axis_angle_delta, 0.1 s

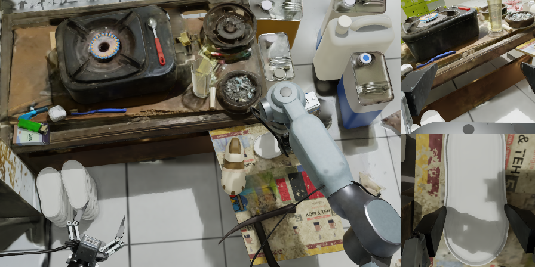R 640 -237 23, 3 -8 -100, -95 -30 0, 65. L 423 218 221, 92 -33 -23, -37 -91 -20, 89. Camera 138 14 1405, 36 -2 -93, -6 -100 0

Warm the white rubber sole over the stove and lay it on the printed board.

right position: 0.0 0.0 0.1; rotation: 0.38 -0.91 0.13 0.1; gripper: 2.5
left position: 0.1 -2.1 -0.8; rotation: 0.70 -0.50 -0.51 2.9; gripper: 8.8
